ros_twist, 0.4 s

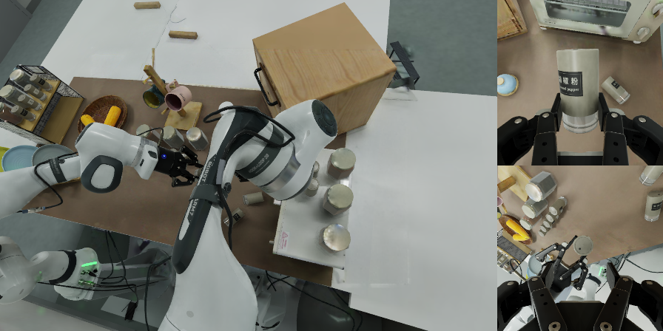R 451 -355 341, -5 70 -72, -73 -51 -45, 68. L 435 -244 236, 5 -64 -77, -99 -13 4, 40. Camera 246 -572 936, 31 23 -92, 20 -96 -17

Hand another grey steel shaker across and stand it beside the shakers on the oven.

right_twist: {linear: {x: -0.004, y: 0.118, z: -0.090}, angular: {x: 0.04, y: 0.08, z: -0.06}}
right_gripper: {position: 0.068}
left_twist: {linear: {x: 0.016, y: 0.001, z: 0.027}, angular: {x: -0.13, y: -0.03, z: -0.05}}
left_gripper: {position: 0.000}
